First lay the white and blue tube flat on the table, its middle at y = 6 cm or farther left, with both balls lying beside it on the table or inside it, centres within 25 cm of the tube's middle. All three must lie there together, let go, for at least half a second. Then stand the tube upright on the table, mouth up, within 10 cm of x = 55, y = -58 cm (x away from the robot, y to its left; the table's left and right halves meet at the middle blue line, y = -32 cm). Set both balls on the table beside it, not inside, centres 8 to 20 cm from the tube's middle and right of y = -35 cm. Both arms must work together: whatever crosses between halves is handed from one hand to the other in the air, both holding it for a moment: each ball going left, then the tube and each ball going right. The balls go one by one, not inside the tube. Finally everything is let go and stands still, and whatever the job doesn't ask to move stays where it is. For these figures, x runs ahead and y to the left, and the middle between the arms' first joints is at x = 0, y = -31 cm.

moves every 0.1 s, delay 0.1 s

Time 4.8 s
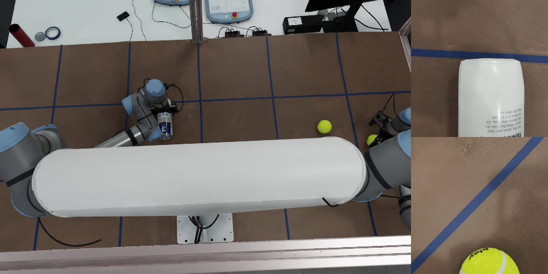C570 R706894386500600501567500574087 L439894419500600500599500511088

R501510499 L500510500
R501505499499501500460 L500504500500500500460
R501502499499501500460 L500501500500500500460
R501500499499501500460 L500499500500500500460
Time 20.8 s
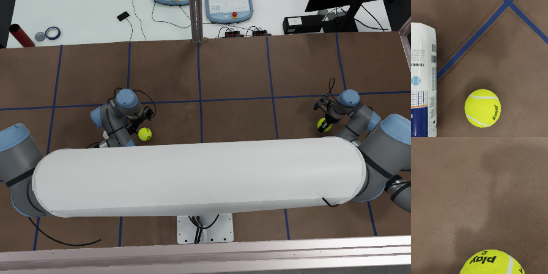C570 R643889405500600500568501573068 L417866394502600500568499573087

R420432498500500514490 L556446496500500471500
R411435497500500518490 L560448496500500466500
R403440497500500521490 L559452495500500463500
R398444497500500523490 L557456495499500461500
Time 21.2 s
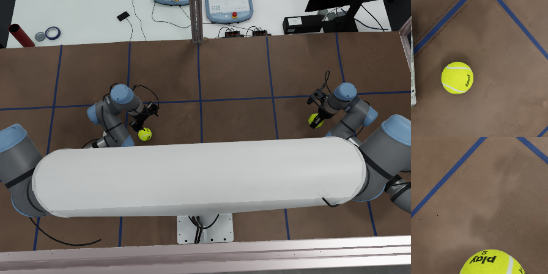C570 R622871403488599499567509573068 L432852394527596502565480573087

R394448497500500525490 L555460495499501461500
R392452497500500527490 L554462495499501461500
R390456497500500528490 L555463495499501461500
R389459496500500529490 L556464495499500461500
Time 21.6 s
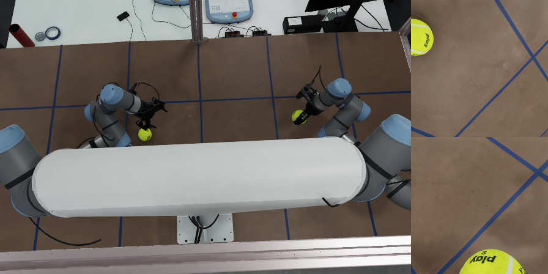C570 R597859402467594499564523573068 L446843394557582503555460573087

R389463496500500530490 L558466495499500463500
R388465495500499530490 L559468494499500464500
R388468495500499530490 L555474494499500470500
R387470495499499530490 L550479494500500475500
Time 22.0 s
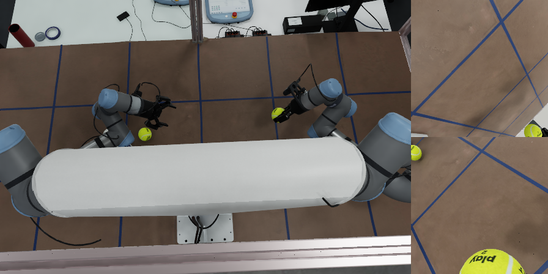C570 R573852401447585499558537573068 L459835394577564503542446573087

R387472496499500529490 L540486496500500482500
R386474496499500529490 L532493497500500487500
R385477496499500527490 L522497498500500492500
R385479496499500526490 L514500499499500495500
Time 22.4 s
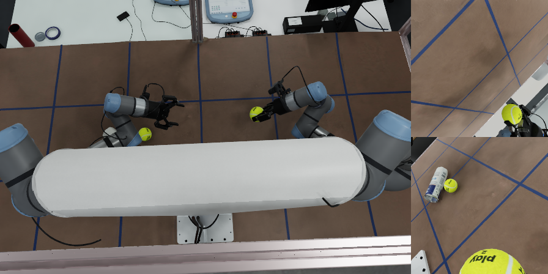C570 R546845400429570498547550573068 L469831393587550504532438572087

R385483496499500523490 L508501499
R385487496500500521490 L504502499
R390492496500500516490 L502502499
R395497497500500512490 L501502499
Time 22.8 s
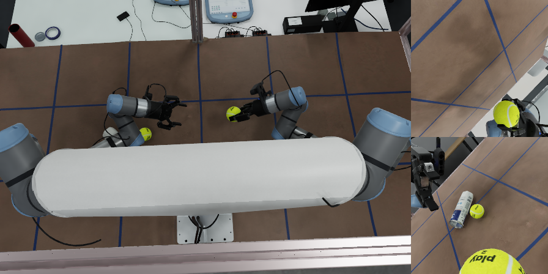C570 R515841398415553497535560572068 L472831393588547504530438572087

R408502497500500508490
R419506497500500505490
R437508498
R452510498
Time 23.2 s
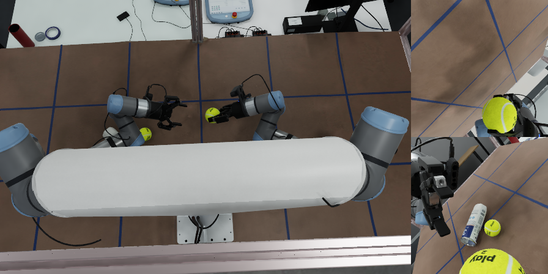C570 R494841396412547497531562572068 L472831393588547503530438572087

R469508499
R481506499
R490503499
R495502499
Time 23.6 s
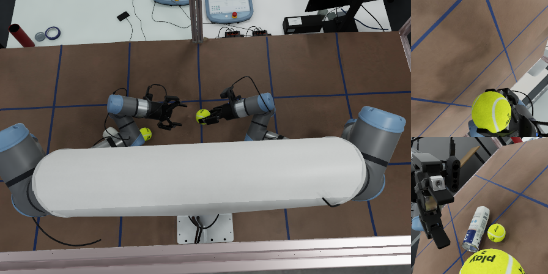C570 R487843396412547497530562572068 L472831393588547503530438572087

R497501499
hold
hold
hold
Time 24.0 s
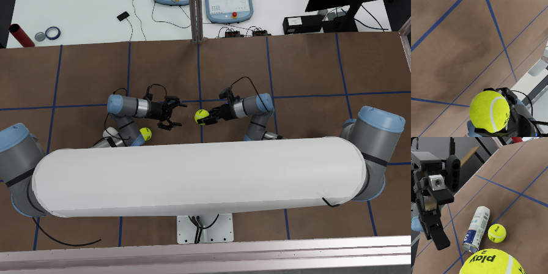C570 R486843396412547497530562572068 L472831393588547503530438572087

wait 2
L507504501
L515509502
L531520504
L545530506
L552533505
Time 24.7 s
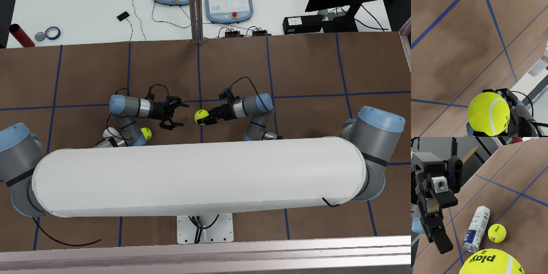C570 R486843396412547497530562572068 L475833394588547504530438572087

L554534504
L547528502
L539523501
L527515500
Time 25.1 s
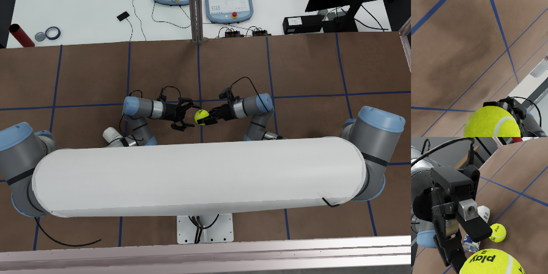C570 R486843396412547497530562572068 L488841396588547504530438572087

L517510500
L509505500500501500460
L504502500500501500460
L502501499500500500460
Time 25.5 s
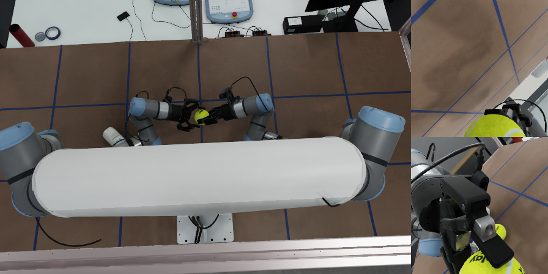C570 R486843396412547497530562572068 L492843396588547503530438572087

hold
L500500500500500500460
L500501499500500500460
L500501499500500500460
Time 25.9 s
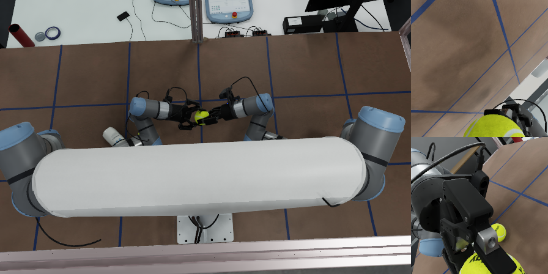C570 R486843396412547497530562572068 L492843396588547503530438572068

R500499501500500500519 L500501499500500500460
R500499501500500500519
R501499501500500500519
R502499501500500500519
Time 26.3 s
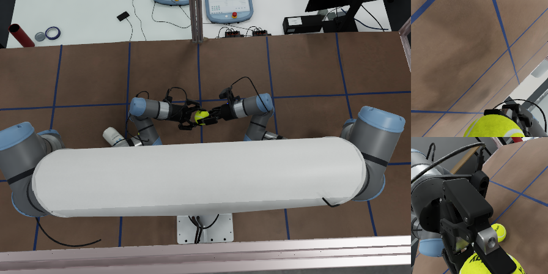C570 R486843396412547497530562572068 L492843396588547504530438572068

R511494500500500500519 L490501500
R519490499 L481501501
R533483498505503496500 L457502503500500501490
R544478497511507493500 L437503506500500502490
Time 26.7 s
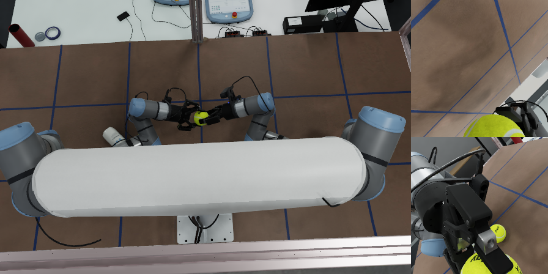C570 R488842396412547497530562572087 L490844395588547503530438572068

R546477495520512488500 L417507510501500510490
R544478494527516484500 L403511513501500518490
R538480488532519482500 L395517516501500527490
R534481483535521480500 L390522519500500534490
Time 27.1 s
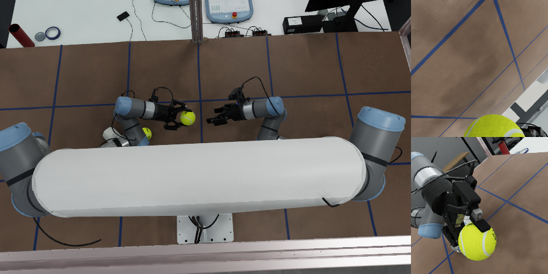C570 R499836396417553516544546578087 L469846397583556503536441572068

R531483483532519481500 L390526521500500540490
R529484484527516484500 L391529523499500543490
R522488488519511488500 L393533524499500546490
R515493492512506492500 L395537524499500547490
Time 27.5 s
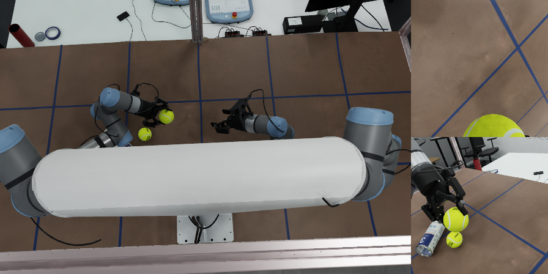C570 R506832392428556542560518578087 L443854402560580503554457573068

R509496495506503495500 L397543525499500546490
R505499497503501498500 L398548525499500545490
R502501498 L406552524499500541490
R501501499 L413555523500500536490
